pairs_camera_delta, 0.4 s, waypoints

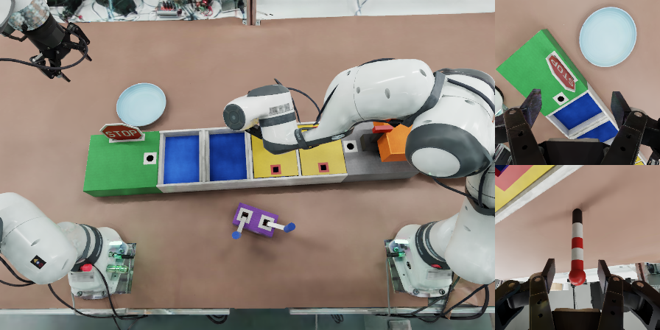R 91 -235 1050, 36 -34 87, -87 -45 18, 54. L -466 -265 810, 4 35 93, 54 -79 28, 75. Camera 1036, -2 -34 -94

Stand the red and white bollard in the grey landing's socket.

R: position x=+2 y=+2 z=-4 rotation rx=-0.2 ry=+0.2 rz=-0.1 grip=+1 | L: position x=-14 y=+9 z=-16 rotation rx=+0.6 ry=+1.4 rz=+5.3 grip=+1
